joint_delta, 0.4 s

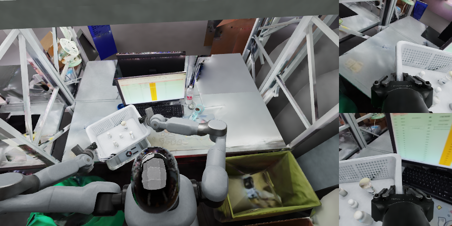R joints 7 72 -60 89 110 -21 43, 604 142 205, 59 46 -67, 48 -86 -17, 21. L joints 66 26 18 -128 -138 -24 -18, 420 457 202, 72 16 -67, 47 -83 31, 19. Camera -136 -29 1316, 57 -4 -82, -7 -100 0

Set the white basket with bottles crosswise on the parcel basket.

R498501497500497499494539 L501498493500496504494541
